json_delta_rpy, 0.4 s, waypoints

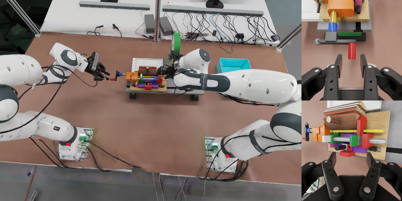R 383 -62 283, 18 51 -84, 6 -86 -51, 64. L 394 310 223, 2 -64 -76, -100 -3 0, 33. Camera -163 -22 1113, 41 2 -91, 7 -100 1

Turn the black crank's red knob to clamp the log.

{"right": {"position": {"x": -13.6, "y": 17.7, "z": 8.8}, "rotation": {"roll": -15.8, "pitch": -17.1, "yaw": 27.0}}, "left": {"position": {"x": -0.2, "y": 0.0, "z": 0.0}, "grip": 0.37}}
